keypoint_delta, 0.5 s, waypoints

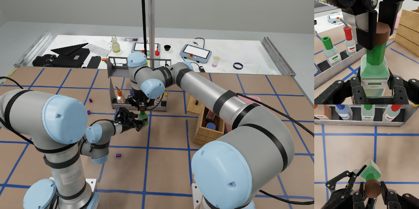R -69 703 539, 1 100 0, 100 -1 -2, 35. L -72 787 536, 65 46 61, 68 0 -73, 47. Camera 949, 1 78 63, 100 -1 0

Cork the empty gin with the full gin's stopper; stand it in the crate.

R499486500536500498466500500 L500500500473500529527500471
